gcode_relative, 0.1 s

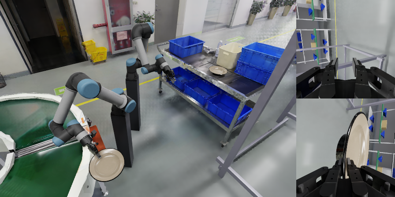R 2 -831 173, 73 -47 -50, 42 -27 87, 9. L 485 -69 329, 55 -68 -48, -30 37 -88, 30. Camera 409 -1406 1165, -10 77 -62, 99 12 0

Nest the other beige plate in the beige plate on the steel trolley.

T1 G91 G1 X50.5 Y11.1 Z8.4 A0.0 B0.0 C4.6 S0.0
T2 G91 G1 X0.0 Y0.0 Z0.0 A0.0 B0.0 C0.0 S30.2
